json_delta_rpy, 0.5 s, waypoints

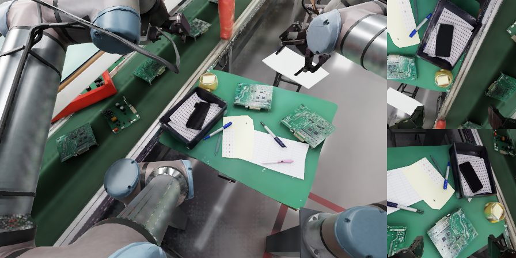R 459 -115 273, 2 44 -90, 57 73 37, 88. L 382 243 399, 47 -1 -88, -1 100 -2, 88. Camera -115 -1 750, 49 23 -84, 24 -96 -12

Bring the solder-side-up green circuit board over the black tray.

{"right": {"position": {"x": -19.5, "y": 160.1, "z": -110.0}, "rotation": {"roll": 2.2, "pitch": 38.3, "yaw": -17.9}}}
